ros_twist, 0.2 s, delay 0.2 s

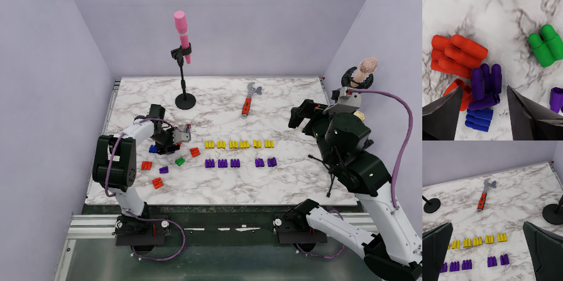R 242 -251 403, 99 -4 -15, -7 -98 -18, 87. L 330 227 32, 15 -38 -91, -99 -11 -11, 51. Camera -174 46 947, 51 -1 -86, -1 -100 0

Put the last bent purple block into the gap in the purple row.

right_twist: {linear: {x: 0.000, y: 0.000, z: 0.000}, angular: {x: 0.00, y: 0.00, z: 0.00}}
right_gripper: {position: 0.087}
left_twist: {linear: {x: 0.000, y: 0.002, z: -0.002}, angular: {x: 0.00, y: 0.02, z: 0.00}}
left_gripper: {position: 0.052}
